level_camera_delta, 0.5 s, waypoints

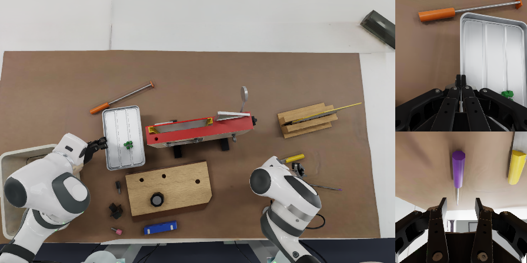R 428 815 -88, 71 69 -9, 12 0 99, 47. L -336 791 71, 17 89 42, 96 -25 15, 4. Camera 885, 2 99 13, 100 -3 0

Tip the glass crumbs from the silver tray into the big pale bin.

R500500500500500500501 L486457498500520500496
